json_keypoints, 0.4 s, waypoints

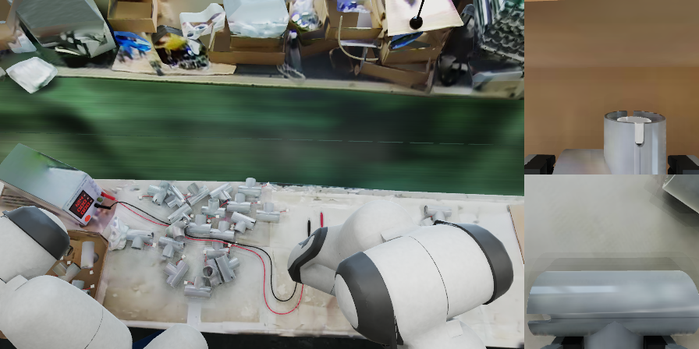R 285 -178 21, -13 4 -99, -38 -93 1, 33. L 268 725 21, 0 0 -100, 100 0 0, 69. Camera 57 17 1114, 44 2 -90, 3 -100 -1
{"right": {"points": [300.4, -182.5, 140.3, 294.9, -153.7, 21.0, 275.1, -202.3, 21.7]}, "left": {"points": [268.4, 724.8, 140.7, 312.9, 724.6, 20.6, 223.7, 724.9, 20.7]}}

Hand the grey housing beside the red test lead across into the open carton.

{"right": {"points": [300.3, -183.1, 151.0, 293.5, -157.4, 31.8, 276.3, -199.6, 32.3]}, "left": {"points": [268.5, 724.7, 151.2, 312.9, 724.4, 31.1, 223.5, 724.9, 31.3]}}
